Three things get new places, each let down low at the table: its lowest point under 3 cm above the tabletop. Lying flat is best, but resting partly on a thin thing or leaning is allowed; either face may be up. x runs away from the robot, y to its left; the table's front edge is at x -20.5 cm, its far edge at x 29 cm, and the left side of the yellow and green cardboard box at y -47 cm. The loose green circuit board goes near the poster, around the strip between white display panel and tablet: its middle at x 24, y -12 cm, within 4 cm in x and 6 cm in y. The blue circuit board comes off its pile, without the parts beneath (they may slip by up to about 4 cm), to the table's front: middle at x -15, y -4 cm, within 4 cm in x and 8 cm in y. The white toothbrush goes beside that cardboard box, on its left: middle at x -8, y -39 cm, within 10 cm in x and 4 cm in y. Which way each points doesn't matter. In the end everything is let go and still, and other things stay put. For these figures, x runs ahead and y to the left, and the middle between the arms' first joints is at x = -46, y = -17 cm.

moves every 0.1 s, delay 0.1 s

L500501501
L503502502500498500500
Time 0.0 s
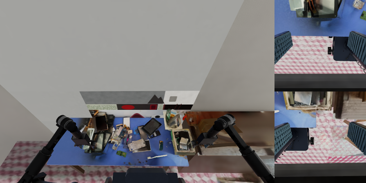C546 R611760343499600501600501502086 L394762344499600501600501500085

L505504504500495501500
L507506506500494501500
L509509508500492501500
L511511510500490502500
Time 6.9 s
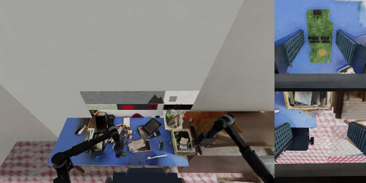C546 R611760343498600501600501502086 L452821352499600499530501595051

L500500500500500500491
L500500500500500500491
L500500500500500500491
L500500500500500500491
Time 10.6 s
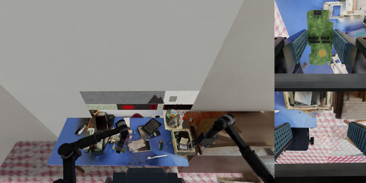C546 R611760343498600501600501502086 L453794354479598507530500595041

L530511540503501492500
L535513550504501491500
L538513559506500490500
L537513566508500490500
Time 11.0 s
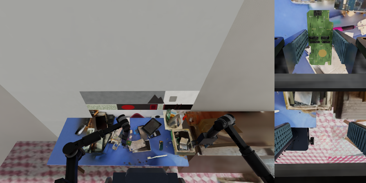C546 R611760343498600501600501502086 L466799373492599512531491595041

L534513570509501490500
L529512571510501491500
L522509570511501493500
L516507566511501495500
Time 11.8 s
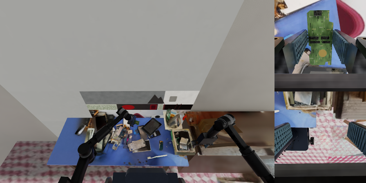C546 R611760343498600501600501502086 L483806429511590541530457585041

L500501516503500500500
L500500506
hold
hold
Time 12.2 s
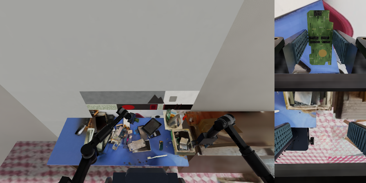C546 R611760343498600501600501502086 L482806435511589545530454583041

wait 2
L500504500
L500509500
L500511500
L500511500
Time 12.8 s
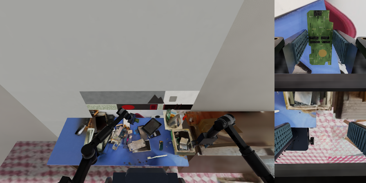C546 R611760343498600501600501502086 L482809435511589545530454583041

L500511500
L500511500501500499500
L500510500
L499510500
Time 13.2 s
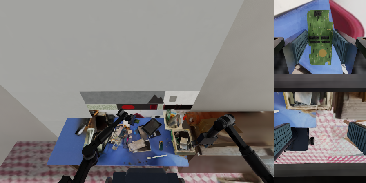C546 R611760343498600501600501502086 L483814435512588546530453583041

L500507500
L500505500
L500502500500500500525
L500500500500500500525
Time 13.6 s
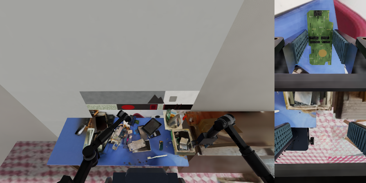C546 R611760343498600501600501502086 L483816435512588546529453583043

L500500500500500500520
L500500500500500500506
hold
hold
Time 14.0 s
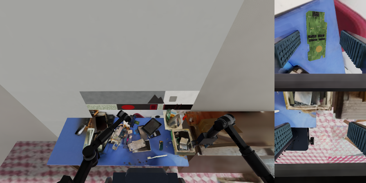C546 R611760343498600501600501502086 L482816435512588546529453583065

hold
L500495500
L500489499
L498488498
L497489498499499500500
L496490496498494499500
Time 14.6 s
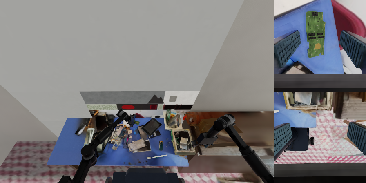C546 R611760343498600501600501502086 L482813434512588546529453583065

L496490494497491498500
L495491493497491499500
L494492492497490499500
L494492491497491498500
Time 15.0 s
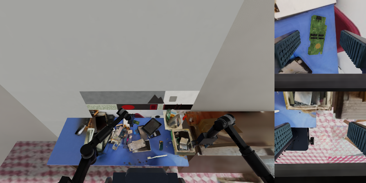C546 R611760343498600501600501502086 L480809431508590543516456588065

L494492492497491498500
L493492493497491499500
L495492492496491499500
L495492492496491498500
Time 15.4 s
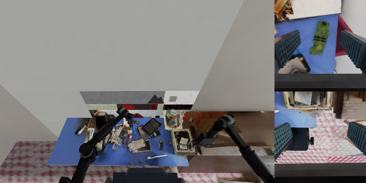C546 R611760343498600501600501502086 L477806428504592539503461592065

L495492491497491498500
L493493491497490499500
L494493492497491499500
L495492492497491498500
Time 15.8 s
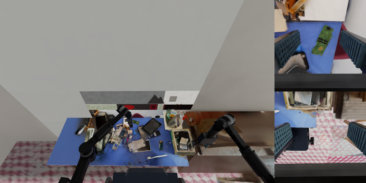C546 R611760343498600501600501502086 L474802424501594535488465593065

L494492492497490498500
L494492493497492499500
L495493493497493499500
L498497496498496499500
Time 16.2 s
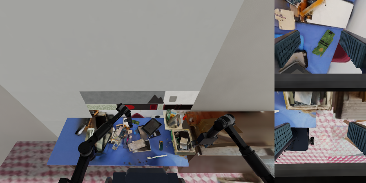C546 R611760343498600501600501502086 L472799421499595531475470592065

L499500499
hold
hold
L499500498500498499500
L494502493498494498500
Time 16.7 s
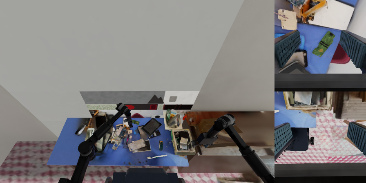C546 R611760343498600501600501502086 L472799420499596530472471591065

L487505486496489497500
L482506480494484495500
L478507475493480495500
L476507471492478495500
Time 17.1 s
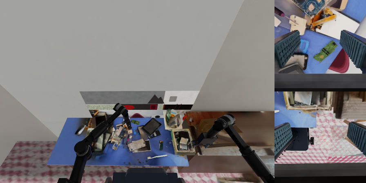C546 R611760343498600501600501502086 L466800413499597523452479585065

L475507467491477495500
L474506465491477496500
L474505465491478498500
L477503467492480499500
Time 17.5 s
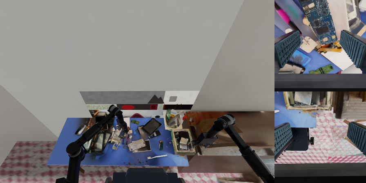C546 R611760343498600501600501502086 L456803399500600510423493564065

L481502471494483499500
L486501478495487499500
L491500487497493500500
L497500495
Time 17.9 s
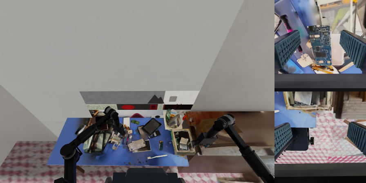C546 R611760343498600501600501502086 L449803388500600501411499545065

hold
hold
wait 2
L500503501499499502496
L501506502499499504500
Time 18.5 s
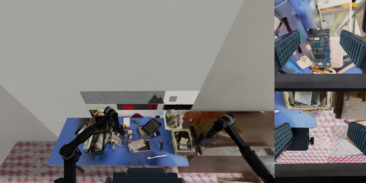C546 R611760343498600501600501502086 L449803387499600500410499544065

L503506501499499504500
L503505501498499504500
L502505501499499504500
L502505501499499503500
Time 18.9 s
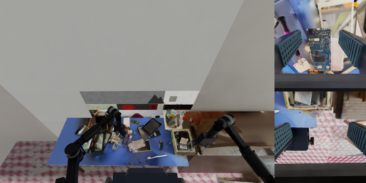C546 R611760343498600501600501502086 L449806387493600498409494542061

L502504501499500503500
L501502500
L501503500499499502500
L501503501
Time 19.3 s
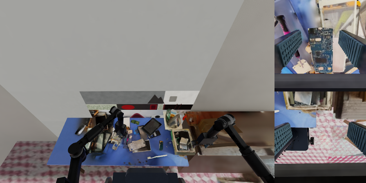C546 R611760343498600501600501502086 L450807388489599497409491541061

L502503500499500502500
L501503501499500503500
L501502501
L501502500500499502500
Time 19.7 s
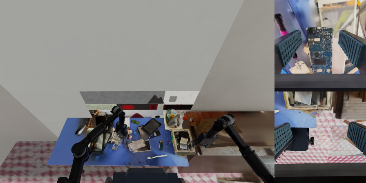C546 R611760343498600501600501502086 L450809388486599495409489541061

L501502500
hold
L500501500
L500502501
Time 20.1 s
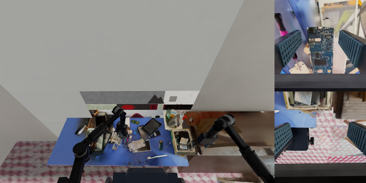C546 R611760343498600501600501502086 L450809388484599495409488540061

L500503501499500501500
L500503500
L500502499
L500502500
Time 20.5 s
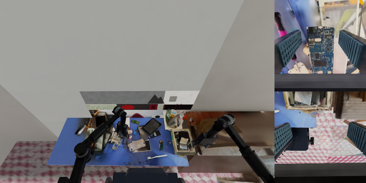C546 R611760343498600501600501502086 L451810388484598494409487540061

L500502501
L499502500
hold
hold
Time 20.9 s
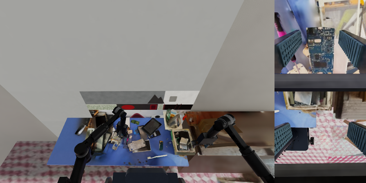C546 R611760343498600501600501502086 L450811388483598494409487540061

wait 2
L499501497500500502500
L497502494
L497503495
L497504498
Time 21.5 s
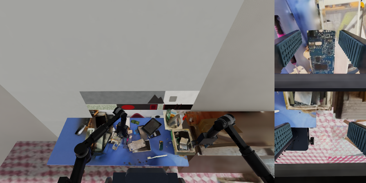C546 R611760343498600501600501502086 L450812387482598494410486540061

L498502500501500500495
L500500500501500500495
L500500500500500500491
L500500500500500500491
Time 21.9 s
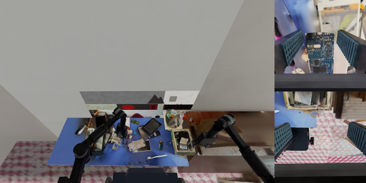C546 R611760343498600501600501502086 L449812386482598495410485540055

L500500500500500500491
L500500500500500500491
L500500500500500500491
L500500500500500500495
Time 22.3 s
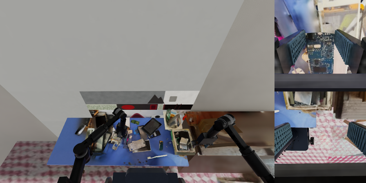C546 R611760343498600501600501502086 L449812386482598495410485540047

L500500500500500500495
L500495500500500500495
L500490500500500500506
L500489500
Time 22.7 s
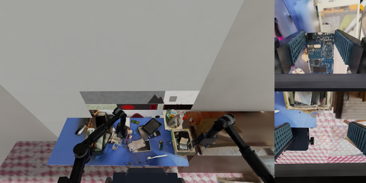C546 R611760343498600501600501502086 L449812386482598495410485540047

L500488500
L500488500
L500489500
L500489500
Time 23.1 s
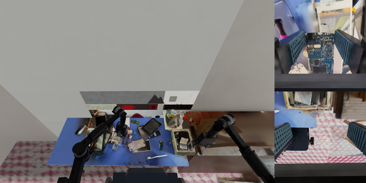C546 R611760343498600501600501502086 L449807386482598495410485540047

L500488500
L500493500
hold
hold
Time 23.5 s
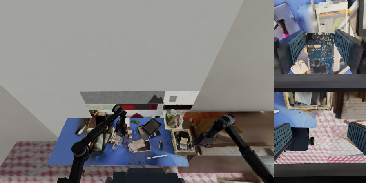C546 R611760343498600501600501502086 L449803386482598495410485540047

hold
L500500499
L501501497500503500500
L502503493499508499500
L502504488499511498500
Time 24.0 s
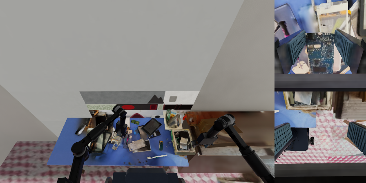C546 R611760343498600501600501502086 L449803385482598495411486543047

L503504484500513497500
L504504480500515497500
L503504476499517496500
L504504471499518496500
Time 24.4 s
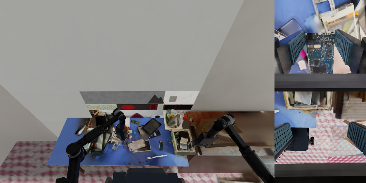C546 R611760343498600501600501502086 L451804378485599498422490562047

L504504467499518496500
L504503463499519496500
L503502460500519496500
L504501458499519496500
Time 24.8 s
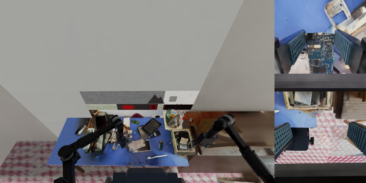C546 R611760343498600501600501502086 L453806362491600500443495582047

L503500460499517496500
L503500461500515496500
L502499465500514496500
L501499471499511497500
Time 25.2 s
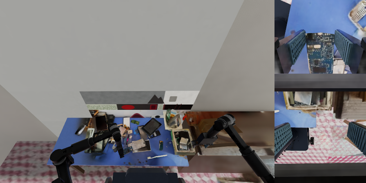C546 R611760343498600501600501502086 L454806345497600501466498594047

L501499478499507498500
L501499487500504499500
L500500495
hold
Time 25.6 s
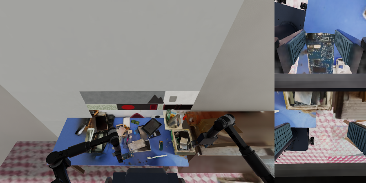C546 R611760343498600501600501502086 L455806337500600500475500597047

hold
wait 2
L500505500
L500510500
L500511500
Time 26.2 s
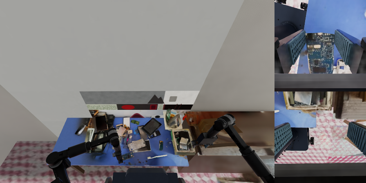C546 R611760343498600501600501502086 L455807337500600500475500597047

L500511500
L500511500
L500511499
L500511500
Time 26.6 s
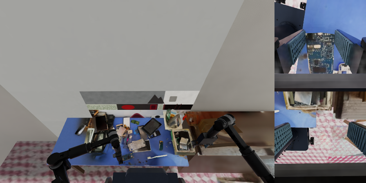C546 R611760343498600501600501502086 L455812337500600500475500597047

L500511500
L500511500
L500511500
L500511499
